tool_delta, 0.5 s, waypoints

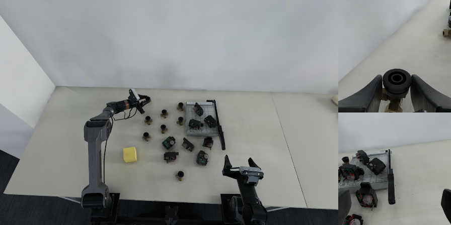R 302 787 262, 4 28 96, 99 13 -8, 99. L -142 913 687, 76 36 54, 51 18 -84, 30. Camera 937, 0 84 54, 100 0 0

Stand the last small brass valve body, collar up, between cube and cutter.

R500500500500500500500 L502521495485512488487
